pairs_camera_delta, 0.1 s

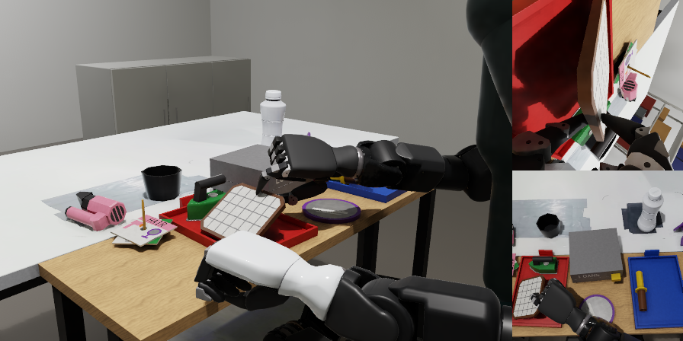R 3 43 819, -84 51 18, -51 -65 -56, 7, tips 20 78 203, 16 109 200, 3 69 135, -20 76 137, -43 84 138. L -54 145 612, -62 44 65, -58 -81 -1, 16, tips 7 94 183, 9 132 180, 20 97 133, 42 104 129, 65 111 125. Camera 349, 0 -96 -29

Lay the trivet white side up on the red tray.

R: position x=+0 y=+5 z=+0 rotation rx=+0.0 ry=-0.2 rz=+0.2 grip=-7 thumb thumb_x=+0 thumb_y=-1 thumb_z=+0 index index_x=+0 index_y=+0 index_z=+0 | L: position x=+0 y=+0 z=+0 grip=+4 thumb thumb_x=+0 thumb_y=+1 thumb_z=+0 index index_x=+0 index_y=+0 index_z=+0
